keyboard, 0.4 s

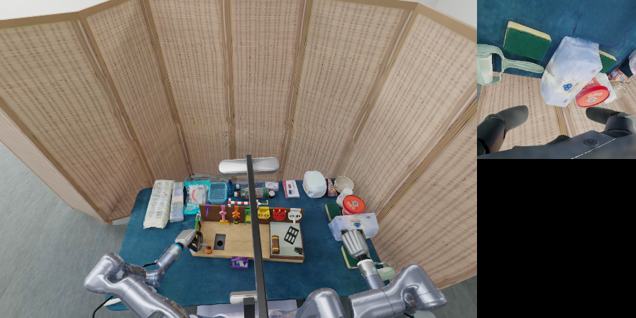R 493 1000 440, 38 82 42, -49 -21 85, 63, tips -15 88 131, -23 144 135, -28 81 85, -45 82 78, -63 85 72. L -206 1106 466, 68 73 -7, 7 3 100, 10, tips -6 95 113, 14 112 143, 16 84 79, 34 90 74, 51 88 66. Camera 1252, -2 73 69, 100 2 0

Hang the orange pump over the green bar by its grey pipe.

R> z5 L> a26 r7 w40 i1 l1 x10
